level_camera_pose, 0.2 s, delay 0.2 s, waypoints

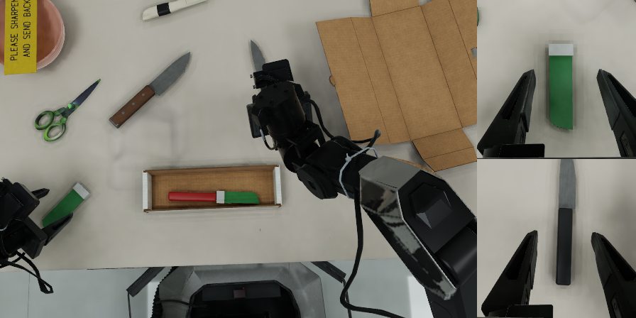R 56 839 269, -18 71 69, 97 1 24, 43. L -310 843 79, 49 71 51, 73 -1 -68, 54. Camera 909, 0 98 19, 100 0 0
R514710317482571569597501524043 L422711270549571551573499432054

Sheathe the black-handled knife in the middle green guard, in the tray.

R514718318482571568597500525043 L422720271548571552574499433055
